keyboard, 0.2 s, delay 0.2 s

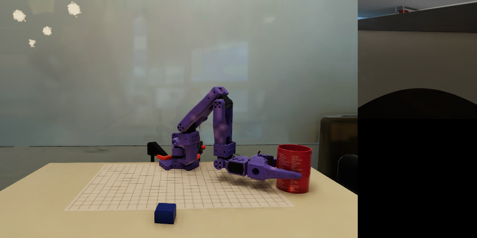R 237 172 496, 81 0 -58, 58 -2 81, 96. Camera 213, 0 12 99, 100 0 0

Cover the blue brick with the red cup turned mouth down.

> d2 w2 x6
